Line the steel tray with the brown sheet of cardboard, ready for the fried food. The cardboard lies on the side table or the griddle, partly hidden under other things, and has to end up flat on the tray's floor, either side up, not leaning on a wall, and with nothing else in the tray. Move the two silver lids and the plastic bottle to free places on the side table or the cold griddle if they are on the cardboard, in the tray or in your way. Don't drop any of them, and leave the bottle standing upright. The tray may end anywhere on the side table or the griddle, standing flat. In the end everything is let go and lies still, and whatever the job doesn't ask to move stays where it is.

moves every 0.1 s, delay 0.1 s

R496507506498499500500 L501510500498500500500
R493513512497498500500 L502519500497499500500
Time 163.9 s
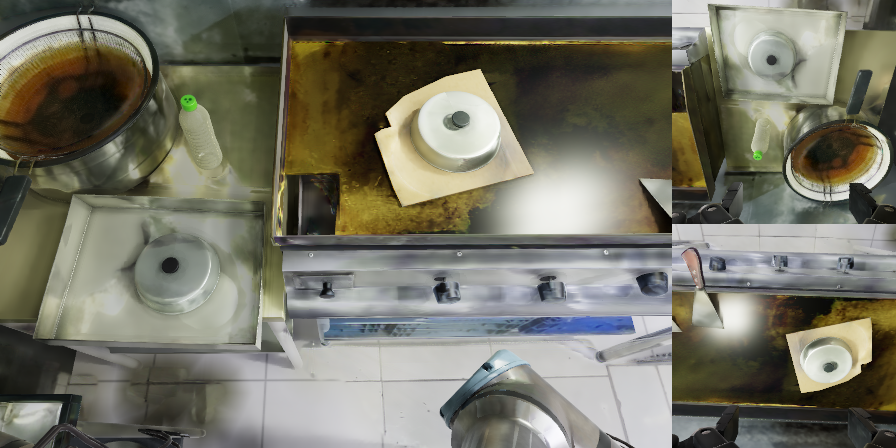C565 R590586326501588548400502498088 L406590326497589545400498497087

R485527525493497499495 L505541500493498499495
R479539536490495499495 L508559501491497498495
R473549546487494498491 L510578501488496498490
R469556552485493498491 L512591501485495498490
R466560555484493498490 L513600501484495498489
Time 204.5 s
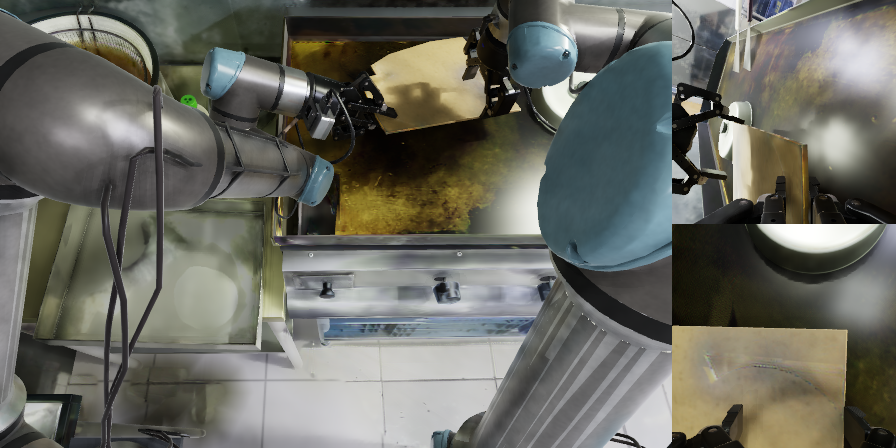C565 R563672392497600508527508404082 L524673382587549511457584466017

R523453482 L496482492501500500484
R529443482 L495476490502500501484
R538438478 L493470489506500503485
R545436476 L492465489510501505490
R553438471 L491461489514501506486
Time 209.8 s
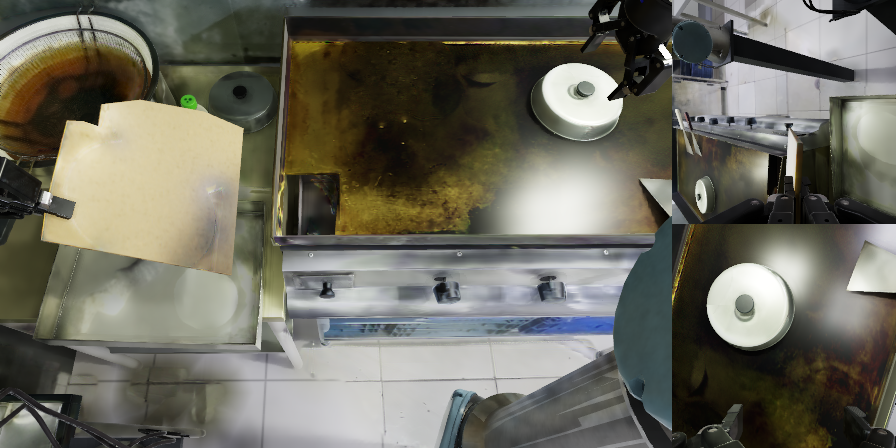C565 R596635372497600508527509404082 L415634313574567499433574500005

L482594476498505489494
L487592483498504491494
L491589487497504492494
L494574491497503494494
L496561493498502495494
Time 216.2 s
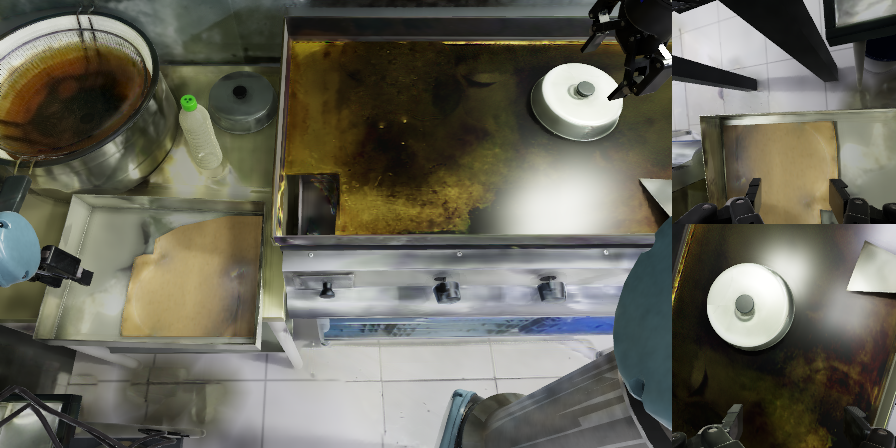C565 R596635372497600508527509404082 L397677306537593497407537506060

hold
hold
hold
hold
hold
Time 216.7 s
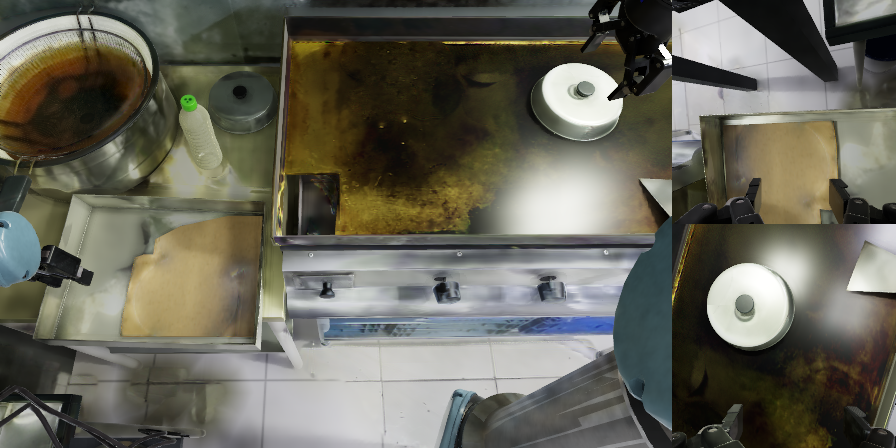C565 R596635372497600508527509404082 L397678306537593497407537506060

hold
hold
hold
hold
hold
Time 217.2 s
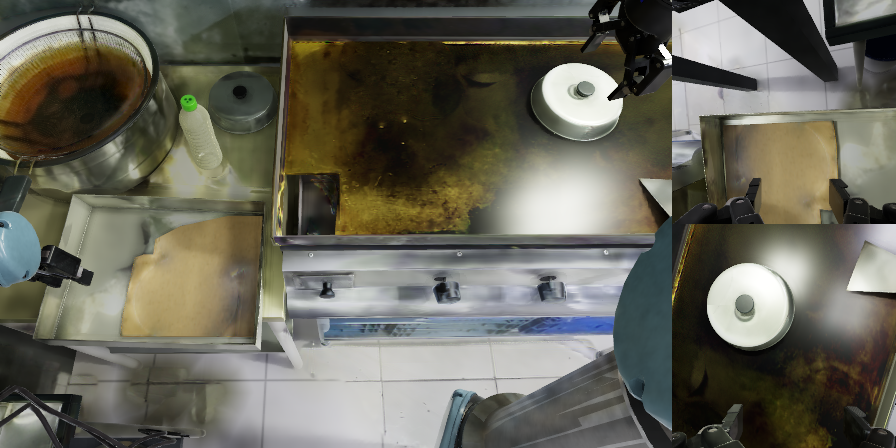C565 R596635372497600508527509404082 L397678306537593497407537506060

done
